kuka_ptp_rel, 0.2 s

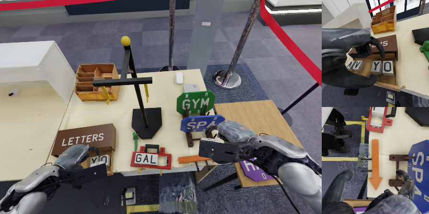R joints -27 -38 38 -103 16 27 22, 395 -198 170, 0 32 -95, 100 6 2, 77, tips 72 58 132, 64 161 132, 38 110 68, 21 117 74, -1 120 70. L joints -12 26 -29 -91 -40 -21 10, 384 228 71, 3 -30 -95, -100 2 -4, 50, tips 54 -88 138, 45 -157 139, 17 -115 74, -1 -124 83, -22 -128 77. Camera 227 -36 638, 58 0 -82, -4 -100 -3

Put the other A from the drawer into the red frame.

R: GRIP(78.2)
L: PTP_REL {A1 0.54, A2 1.40, A3 1.22, A4 0.18, A5 1.26, A6 0.14, A7 -1.24}
L: GRIP(51.8)
